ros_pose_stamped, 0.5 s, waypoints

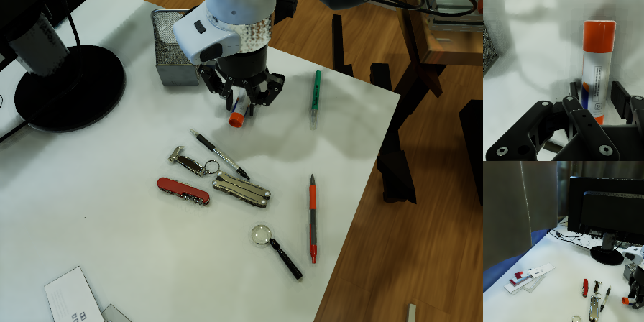R 430 -427 19, 0 0 -100, 22 98 0, 40. Camera 811 -398 544, -46 -4 -89, -8 100 0
pose: {position: {x: 0.4299, y: -0.4272, z: 0.0190}, orientation: {x: -0.110, y: -0.994, z: 0.001, w: 0.000}}
gripper: {position: 0.0404}

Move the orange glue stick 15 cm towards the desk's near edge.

pose: {position: {x: 0.4298, y: -0.4273, z: 0.0190}, orientation: {x: -0.112, y: -0.994, z: 0.002, w: 0.001}}
gripper: {position: 0.0011}
